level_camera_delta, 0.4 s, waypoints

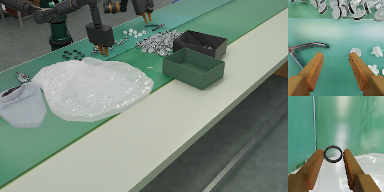R -198 762 1632, 13 99 8, 80 -6 -59, 24. L 26 750 2078, 29 95 -12, -60 8 -79, 32. Camera 826, 0 53 85, 100 0 0

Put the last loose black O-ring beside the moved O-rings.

R442500544495460504496 L500500500500500500499
